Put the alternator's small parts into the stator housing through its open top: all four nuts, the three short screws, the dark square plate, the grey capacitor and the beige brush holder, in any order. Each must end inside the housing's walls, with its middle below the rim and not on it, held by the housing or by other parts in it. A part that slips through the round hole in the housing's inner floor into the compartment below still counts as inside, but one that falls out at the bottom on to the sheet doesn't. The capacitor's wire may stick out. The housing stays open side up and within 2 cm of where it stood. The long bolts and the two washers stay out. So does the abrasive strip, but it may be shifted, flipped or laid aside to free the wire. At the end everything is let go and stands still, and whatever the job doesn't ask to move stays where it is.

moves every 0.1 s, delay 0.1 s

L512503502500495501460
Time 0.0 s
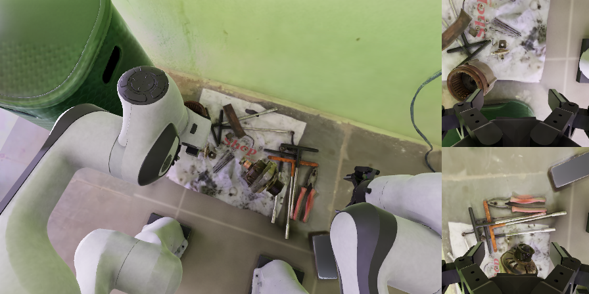C577 R583649251501600503466503406085e542569137 L473654287498600497467496406085e436568177

L524506504501489501460
L537512507501483502460
L547518509500480502460
L543519509499482501473
L543523511498482501484
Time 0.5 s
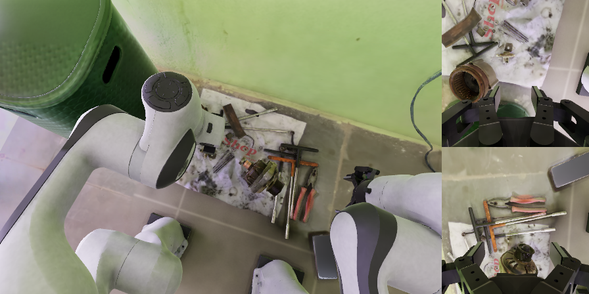C577 R583649251501600503466503406085e542569137 L481656287495600500482499402035e439567179

L544526512498480501500
L538523511498482500500
L540526510498481501500
L540528510498480501500
L535526509498482500500
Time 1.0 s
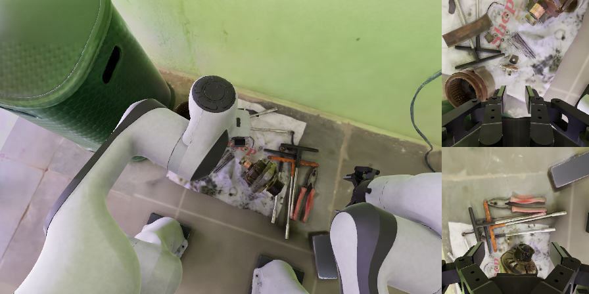C577 R583649251501600503466503406085e542569137 L494663290492600499504500400026e445563190

L536530510497481500500
L537532511497480500500
L533529510497482500500
L534533510497481500500
L534536510498480501500
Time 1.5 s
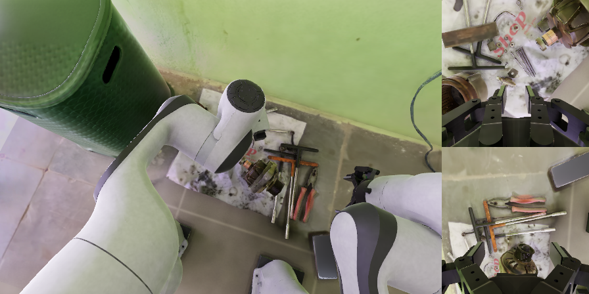C577 R583649251501600503466503406085e542569137 L506672292491600497526500403026e452561202

L529533509498482501500
L529537510498482502500
L528540511498481503500
L523536512499483503500
L523540511499482503500
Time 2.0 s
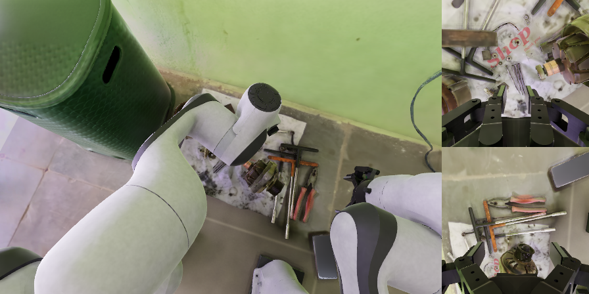C577 R583649251501600503466503406085e542569137 L516683293491599493548498412026e458561216

L523543511499481503500
L519539510499483503500
L519543509498483502500
L519546509498482502500
L516542507499484502500
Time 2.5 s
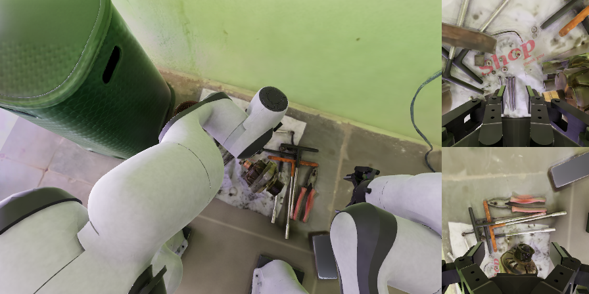C577 R583649251501600503466503406085e542569137 L523696294490599489566498425026e462564231

L513542506499485503500
L511539505499486503500
L508536505499487502500
L507529506500490502500
L504526506501494502500
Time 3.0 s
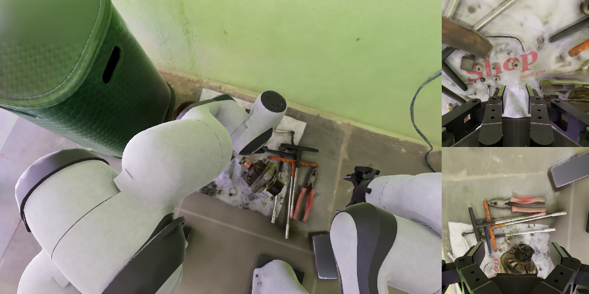C577 R583649251501600503466503406085e542569137 L526709295491598484579498439026e466569243

L503522505501496502500
L503520504
L503518504
L503518504
L502517505
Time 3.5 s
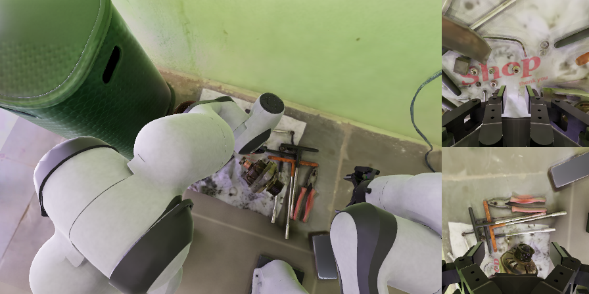C577 R583649251501600503466503406085e542569137 L526714295491598483582498443026e468572247

L502518504
L502517504
L502514504
L502511504
L502509504
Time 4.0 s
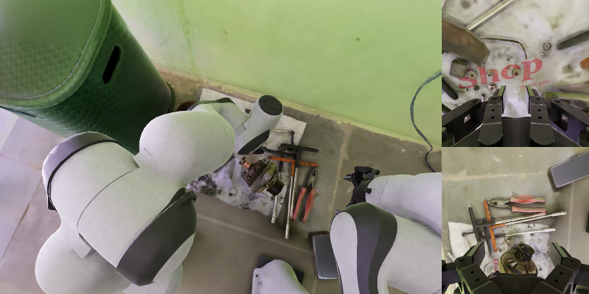C577 R583649251501600503466503406085e542569137 L526717295491598483582498443026e469573249

L502508504
L502507503
L502506502
L501503501
hold
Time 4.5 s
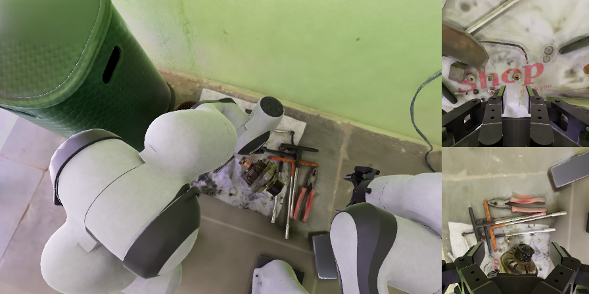C577 R583649251501600503466503406085e542569137 L527719296490598484582500443026e470575251

hold
L499498501
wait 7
L499504500
L500509500
L501513500
L502516500
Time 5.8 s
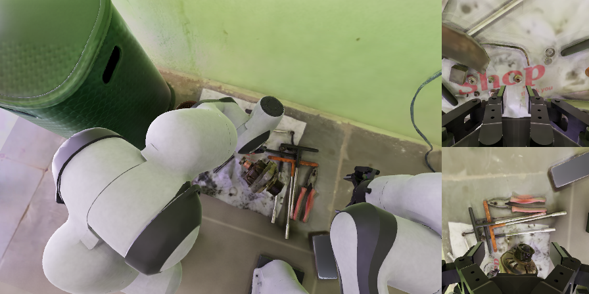C577 R583649251501600503466503406085e542569137 L527720297490598485582500443026e470575252

L503517499
L504517499
L505515500
L506513501
L506511502
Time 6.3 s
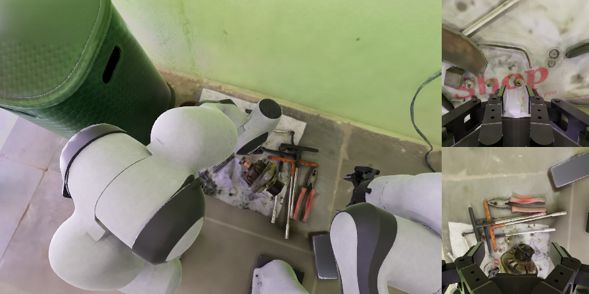C577 R583649251501600503466503406085e542569137 L527724296490598485582500443026e471577254

L506511502
L506510502
L505510501
L505509501
L504509501
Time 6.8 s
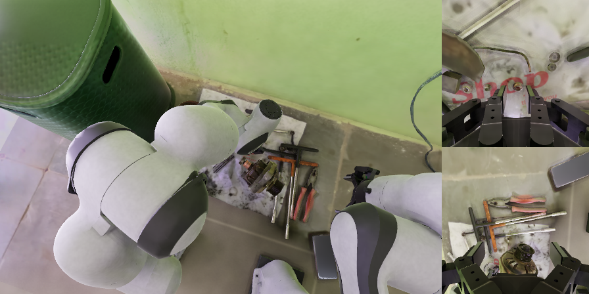C577 R583649251501600503466503406085e542569137 L527725297490598485582500443026e472578255

L504508501
L504507501
L504507501
L504506501
L504506501
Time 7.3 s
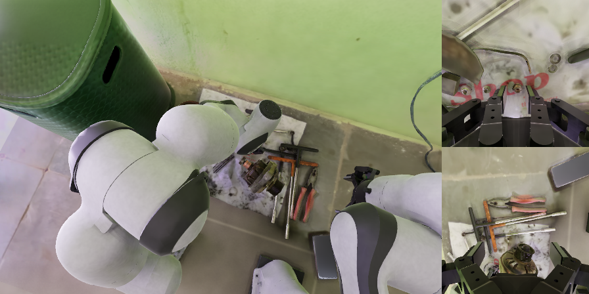C577 R583649251501600503466503406085e542569137 L527726297490598485582500443026e473579256

L503504500
L501502500
L500500500
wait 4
L500499500
L500499500500500500474
L500499500500500500474
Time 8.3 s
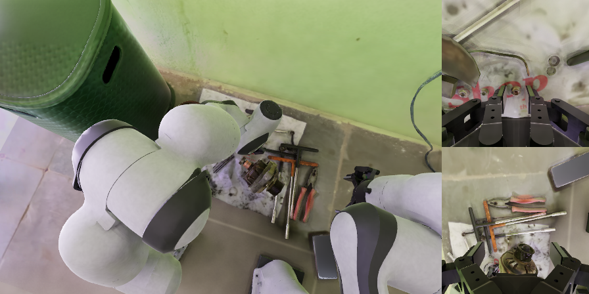C577 R583649251501600503466503406085e542569137 L528727297490598485582500443025e473579256

L500499500500500500476
L498500500500500500488
L498500499500500500487
L499500499500500500487
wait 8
L499495499
L499490499
L499480499
L499469499
L499460499
L498454497
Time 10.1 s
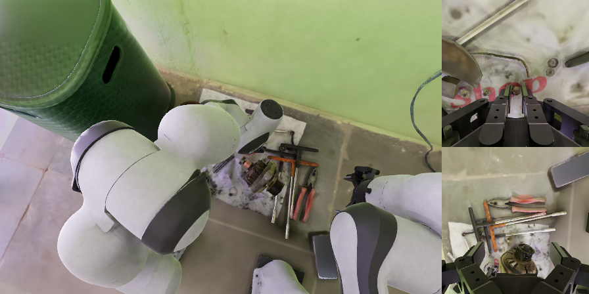C577 R583649251501600503466503406085e542569137 L529725298490598486582500443013e473578255

L498461494
L497471493
L496482491497500499490
L496488490496500499490
L496490490496500499490
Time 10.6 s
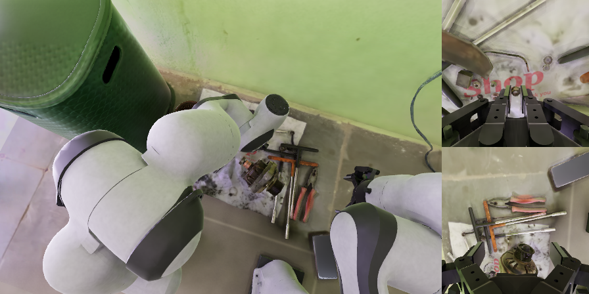C577 R583649251501600503466503406085e542569137 L529717299489599488582503443013e471574250

L497490491496500499490
L498490493497501499490
L498491496
L499494498
L499497499
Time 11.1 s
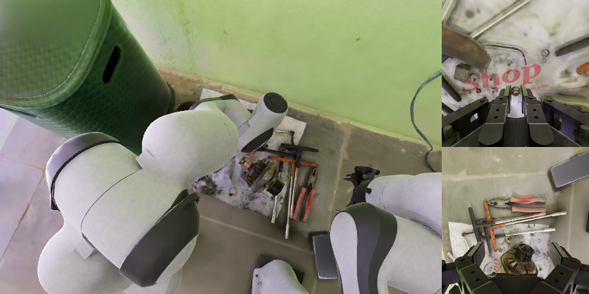C577 R583649251501600503466503406085e542569137 L528715297490598485582500443013e470573249

hold
L501502500
L501502500
L501502501
L502502501
L502502501
L502502501
L502502501
L502502501
L498491503
L495479505501500499490
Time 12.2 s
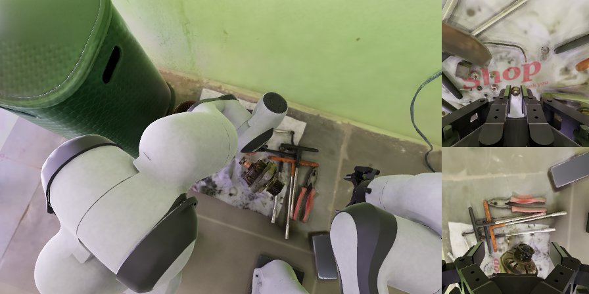C577 R583649251501600503466503406085e542569137 L528714297490598485582500443013e469572247

L481466513503500499490
L467455521505500500490
L457456524505500500490
L452462523505500500490
L453471519505500500490
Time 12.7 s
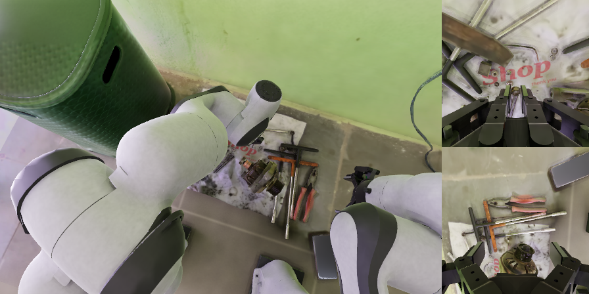C577 R583649251501600503466503406085e542569137 L521704303491599487582500442013e465569242

L454479518504500500490
L455483517504499500490
L456485518504499500490
L456487520504500500490
L456488521504500500490
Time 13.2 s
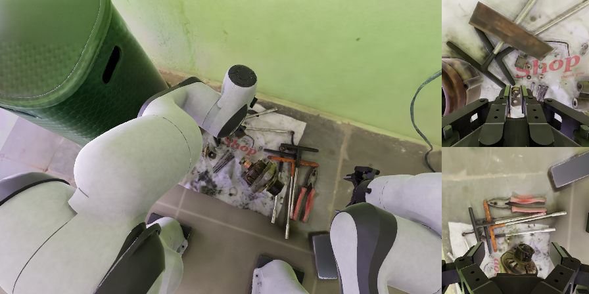C577 R583649251501600503466503406085e542569137 L505697312492599491582502442013e459565236

L457489521505500499490
L456491522505500499490
L456492523506500499490
L457493523506500499490
L457496523506501500490
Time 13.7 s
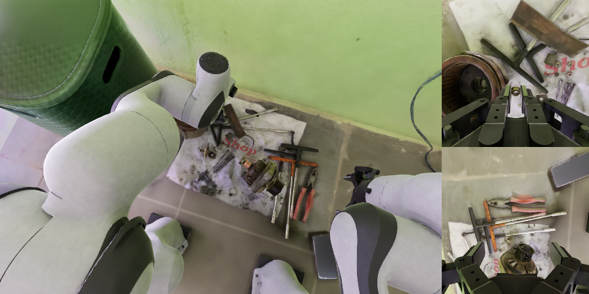C577 R583649251501600503466503406085e542569137 L489695320493600494582502443013e456564235

L457499524506501500490
L460500522506501500490
L465508520506501501490
L471515517505501501490
L480516512504501501490
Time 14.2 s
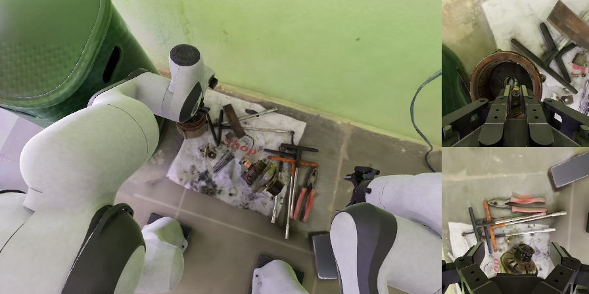C577 R583649251501600503466503406085e542569137 L475695328495600498582503444013e453564236

L488521509503502502490
L493523507503502502490
L496523506503502503490
L495522506503502503490
L495517506502501503490
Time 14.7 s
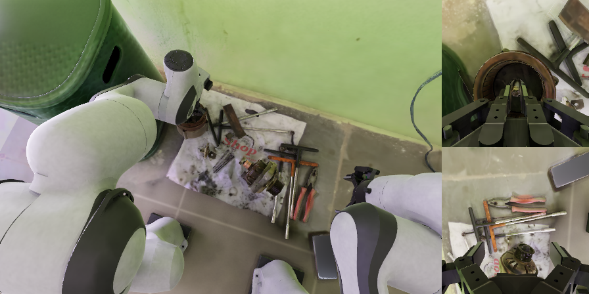C577 R583649251501600503466503406085e542569137 L473701329496600499582503443013e452566240

L495515506503501503490
L495513507503501503490
L495513507503500503490
L496514506503500503490
L496512506503500503490
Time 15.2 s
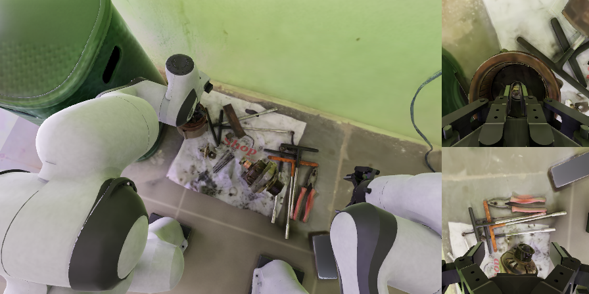C577 R583649251501600503466503406085e542569137 L472705329496600499582503442013e452567243

L496510506503500503490
L496507506503499503490
L496506506503499503514
L497505506503499503505
L497505506503500503505
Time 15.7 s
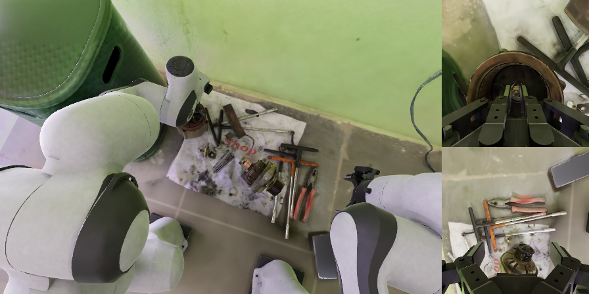C577 R583649251501600503466503406085e542569137 L472706329495600499582503442017e452568244

L498505505502500502500
L499504503
L500502502
hold
hold
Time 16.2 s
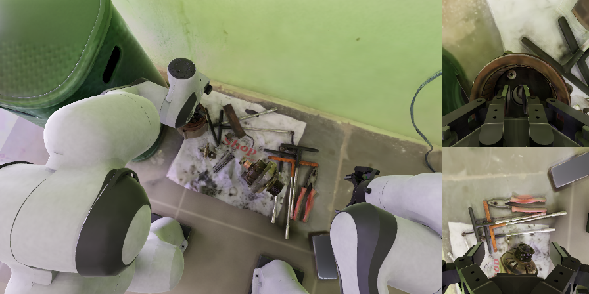C577 R583649251501600503466503406085e542569137 L471708330494600501582506442018e453568245

L500498501
L500498501
L500498501
L500498501
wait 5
L500486499
L500473499
L503459496
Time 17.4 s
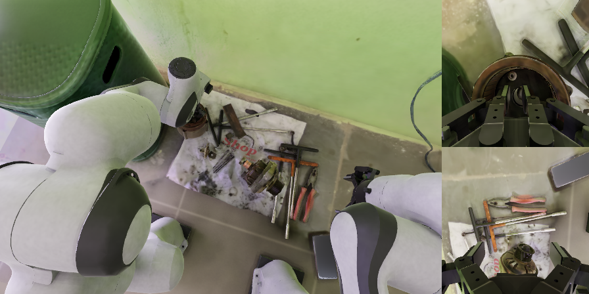C577 R583649251501600503466503406085e542569137 L471707331493600502582506442018e453568245

L507449491
L520455480499500498500
L532465470499500497500
L539477463498500496500
L541490458497499496507
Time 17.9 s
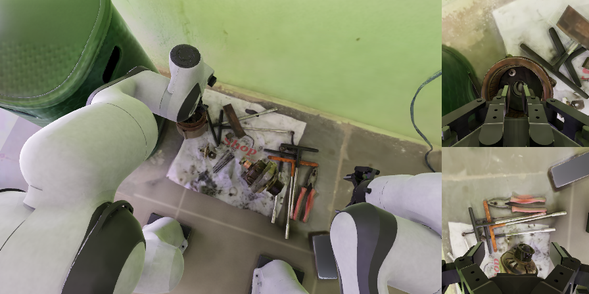C577 R583649251501600503466503406085e542569137 L476693331492600503581508442018e453564236

L541498456497499496507
L540501456497498496507
L528501465498498497500
L527503466498498497500
L529505466499498496500
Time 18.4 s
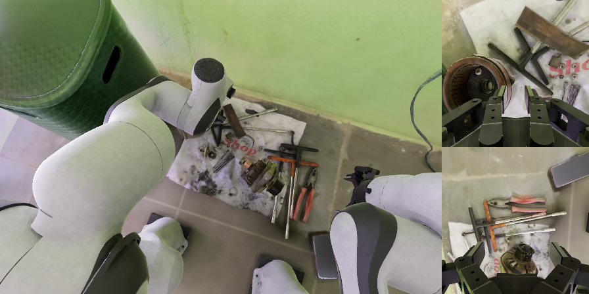C577 R583649251501600503466503406085e542569137 L490693320493600501581506441025e455563231

L534508464499498496500
L528506469499498496500
L528509469499498496500
L529513470499498495500
L532518468500498495500
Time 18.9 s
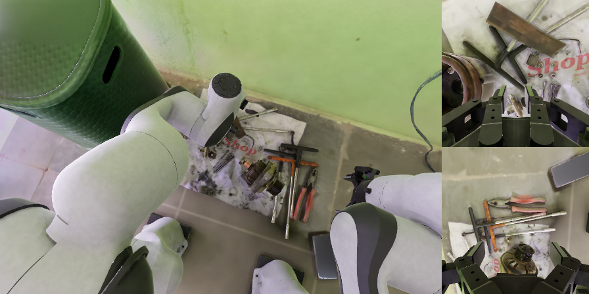C577 R583649251501600503466503406085e542569137 L500696311494600500581505441025e457563230

L526516474499498496500
L525523475499498496500
L525530477498498496500
L527538477498498496500
L521532481498499497500
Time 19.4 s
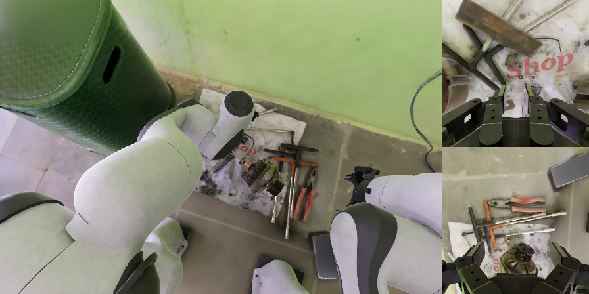C577 R583649251501600503466503406085e542569137 L510702303497600501581503442025e460564231

L516534485498499498500
L511533490
L508532493
L507528495500500498500
L505525497
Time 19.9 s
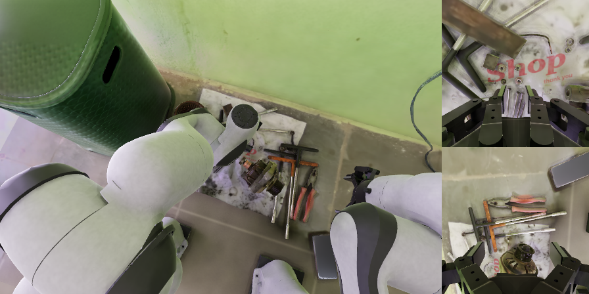C577 R583649251501600503466503406085e542569137 L515713298498600499582501442025e463567239

L503521499
L501518500
L501516501
L502515501
L502514501
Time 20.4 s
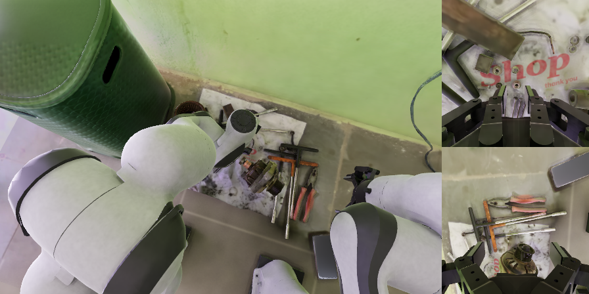C577 R583649251501600503466503406085e542569137 L515719298499600499582500442025e465570244

L503514501
L503513501
L504510502
L504508502
L503505502
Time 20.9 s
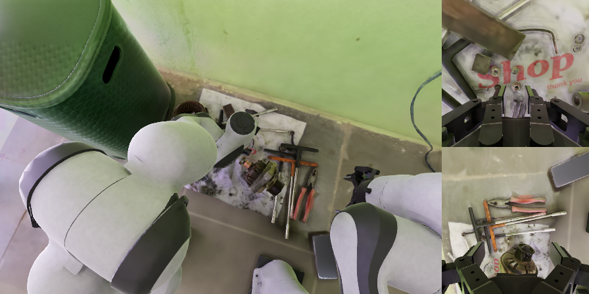C577 R583649251501600503466503406085e542569137 L515722297499600499582500442025e467571246

L503504502
L503504502
L502504502
L502504501
L501504500
L501502500
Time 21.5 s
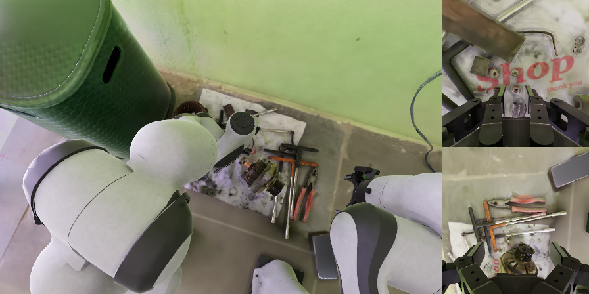C577 R583649251501600503466503406085e542569137 L516723298500600500582500442025e467572247

hold
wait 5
L500502500
L500505500
L500507500
L500508500
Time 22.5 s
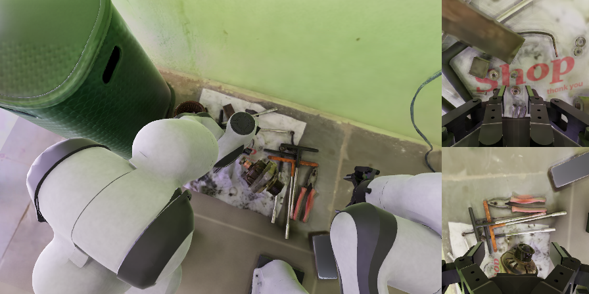C577 R583649251501600503466503406085e542569137 L516724298500600500582500442025e467572248

L500509500
L501508500
L501507501
L501507501
L501506501
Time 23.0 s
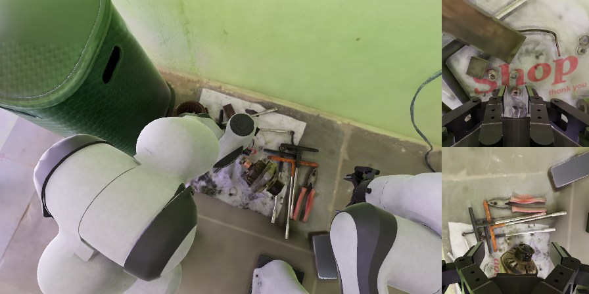C577 R583649251501600503466503406085e542569137 L516726298500600500582500442025e468573249

L501505501
L501504501
L501504501
L501503501
L501502501
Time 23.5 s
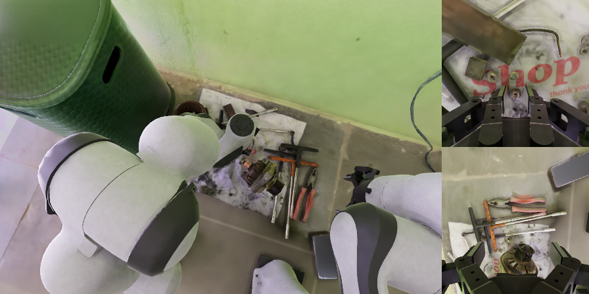C577 R583649251501600503466503406085e542569137 L516727298500600500582500442025e469574250

L501502501
hold
L501500500500500500475
L501499500500500500475
L500499501499500500476
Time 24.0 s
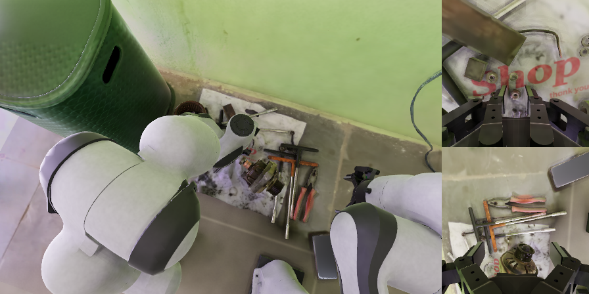C577 R583649251501600503466503406085e542569137 L516728298500600500582500442018e469574250

L500500500500500500487
L500500500500500500487
L500500499500500500487
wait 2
L500499500
L500494500
L500489500
L500479500
L499469499
L498461497
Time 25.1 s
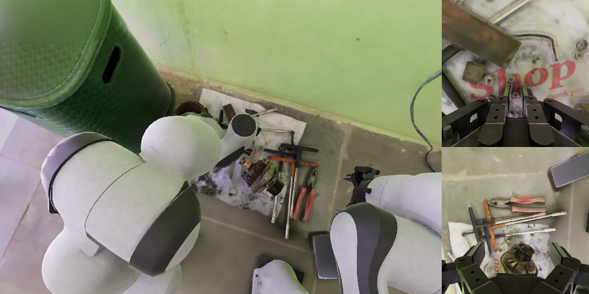C577 R583649251501600503466503406085e542569137 L518727298501600501581500442013e469574250

L496455495
L493463494
L491473492
L490484490
L490490488497501500490
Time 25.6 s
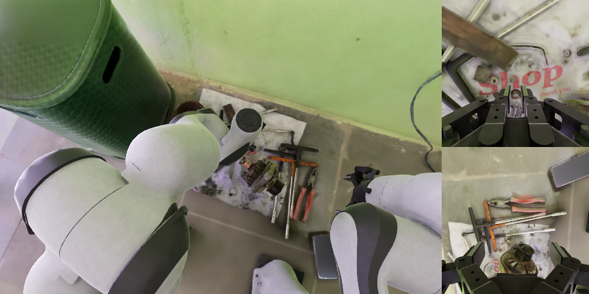C577 R583649251501600503466503406085e542569137 L519717300500600503582501443013e466570243

L490493488496501500490
L491492489497501500490
L492492491
L494492494
L496494497
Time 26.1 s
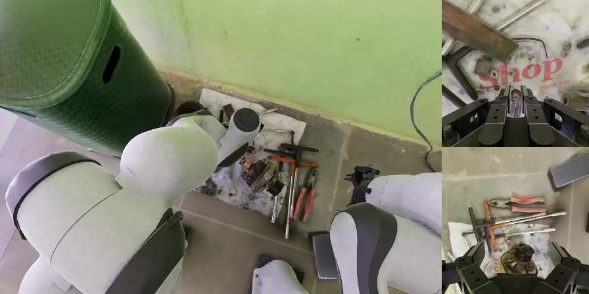C577 R583649251501600503466503406085e542569137 L518716298500600500582500442013e465569242

L499496499
hold
L502502501
L502503501
L502503501
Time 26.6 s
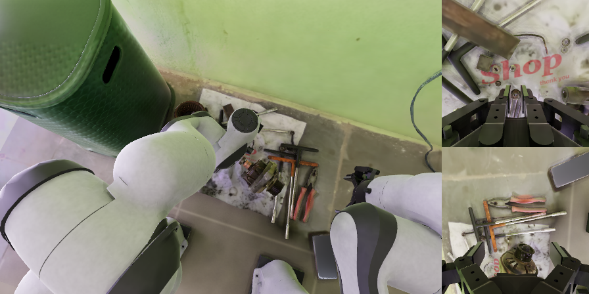C577 R583649251501600503466503406085e542569137 L516714297500600500581500442013e464567239

L502503501
L502503501
L502503501
L502503501
L502503501
L499490503498507500490
L495478505497514500490
L486466512497520500490
L477457518498524501490
L468455523499525501490
L463458523499525502490
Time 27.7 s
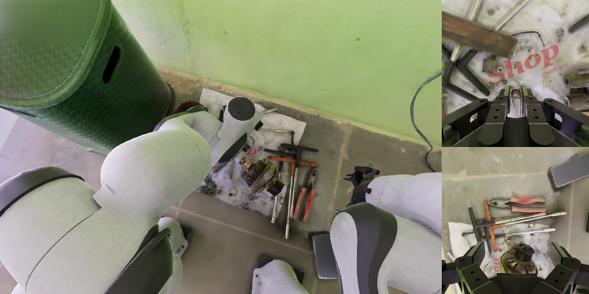C577 R583649251501600503466503406085e542569137 L513708300500600495567496426013e462566237

L471469517499518501490
L470475517499518501490
L468479519499520502490
L474483516499516502490
L469483520499517502490
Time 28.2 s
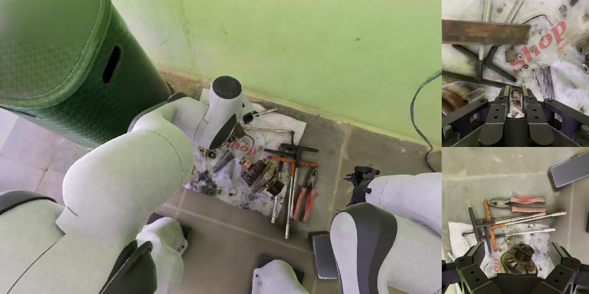C577 R583649251501600503466503406085e542569137 L502699307497600493544495410013e458563231

L465482523499520503490
L469484519499516503490
L464485522500518503490
L461486525500521504490
L466489521501518505490
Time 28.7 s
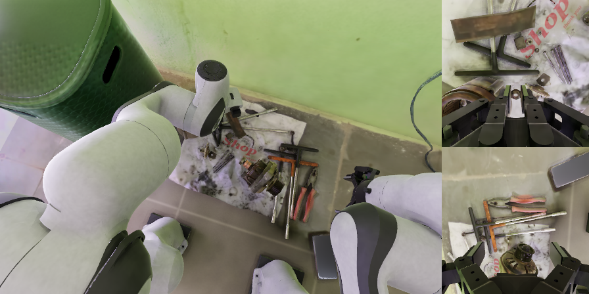C577 R583649251501600503466503406085e542569137 L492696314496599490523491403013e456563232

L462490524501519506490
L459493526500521506490
L466495522500517506490
L462499526500519506490
L460503528500521506490
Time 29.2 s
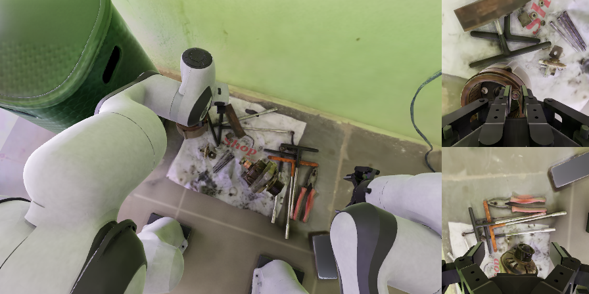C577 R583649251501600503466503406085e542569137 L481693320492599491500491400013e454564233

L466504525500518506490
L467513525500519506490
L469519525500520506490
L475519522500517505490
L482523519501512504490
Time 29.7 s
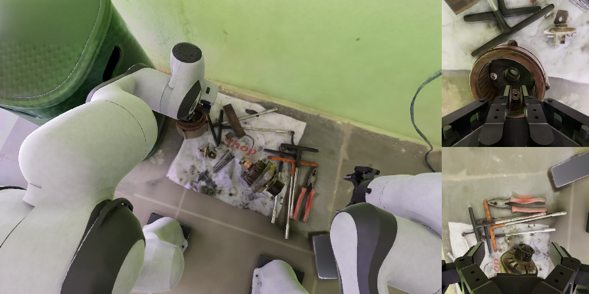C577 R583649251501600503466503406085e542569137 L470696326487599492477489403013e453565238

L488523516502508504490
L492522513503506504490
L493520512503505503490
L494516512503504503490
L493513512503503503490
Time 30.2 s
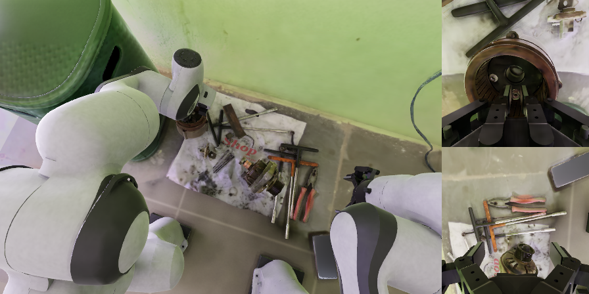C577 R583649251501600503466503406085e542569137 L468704327485599492469487406013e452568244

L493510512504503503490
L493510512504502503490
L493510511504502503490
L493510510503502503490
L494508510503501503490
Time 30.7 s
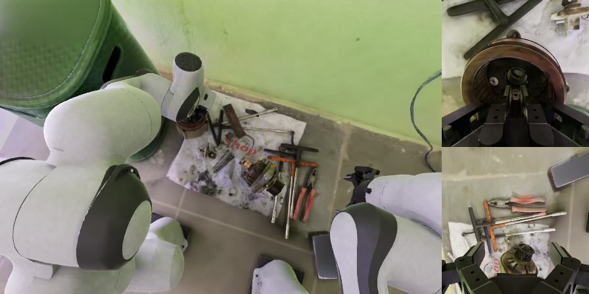C577 R583649251501600503466503406085e542569137 L468708328485599492467487406013e452569247

L494505510503501503490
L494503511504501503514
L494501512504501503508
L494501511504501503508
L494501510503501503500
